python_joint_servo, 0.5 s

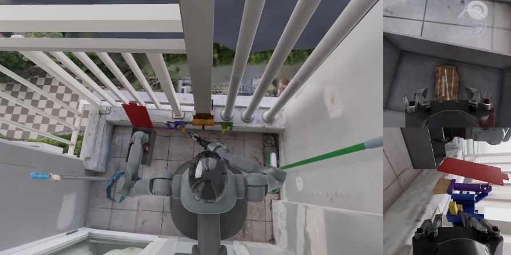R joints -47 56 -37 107 -67 -12 -10, 367 141 290, 54 77 -33, 16 29 94, 35. L joints 69 -43 -25 -81 -125 -9 -71, 300 549 96, -3 25 -97, 99 11 0, 75. Camera -11 6 1834, 26 7 -96, 4 -100 -7
right.servo_j([-0.814, 0.979, -0.651, 1.864, -1.169, -0.205, -0.168])
right.gripper.move(0.035)
left.servo_j([1.202, -0.747, -0.433, -1.420, -2.189, -0.163, -1.245])
left.gripper.move(0.075)

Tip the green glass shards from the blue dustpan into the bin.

right.gripper.move(0.034)
left.servo_j([1.405, -0.572, -0.526, -1.690, -2.295, -0.221, -1.294])
left.gripper.move(0.062)
